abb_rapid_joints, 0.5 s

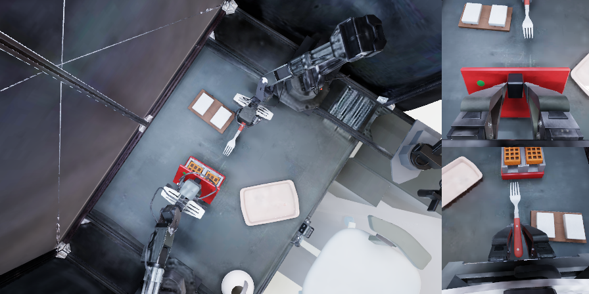R joints -44 -16 65 -101 -31 67, 106 -194 72, -3 69 -73, 100 4 0, 15. L joints 26 -9 36 -31 28 45, 128 79 155, 3 -64 -77, -100 -4 0, 22. Camera 81 -21 1182, 4 -6 -100, -83 -55 -1
T_ROB_R: MoveAbsJ [-44.0,-16.0,65.1,-101.4,-31.2,67.0], vmax, fine, tool0;
T_ROB_R: g_MoveTo 14.8;
T_ROB_L: MoveAbsJ [25.8,-8.6,35.9,-30.5,27.7,45.2], vmax, fine, tool0;
T_ROB_L: g_MoveTo 22.0;

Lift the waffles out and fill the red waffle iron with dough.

T_ROB_R: MoveAbsJ [-39.1,-10.2,63.0,-91.2,-27.9,60.1], vmax, fine, tool0;
T_ROB_R: g_MoveTo 0.0;
T_ROB_L: MoveAbsJ [30.7,-14.5,48.3,-70.8,21.3,86.7], vmax, fine, tool0;
T_ROB_L: g_MoveTo 0.0;
